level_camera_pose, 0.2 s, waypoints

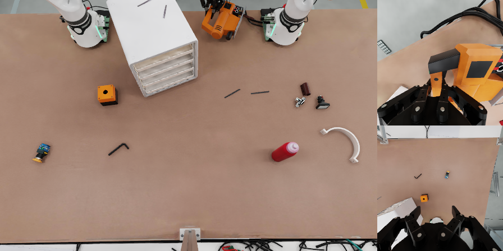R -582 498 336, 1 100 8, -100 1 -1, 89. L 103 924 954, -11 95 -29, 92 -1 -39, 27. Camera 1010, -1 94 34, 100 1 0
R355625334501600508400501499089 L526731488489595471592499461027

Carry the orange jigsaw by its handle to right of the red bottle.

L525726484485593466591500459000
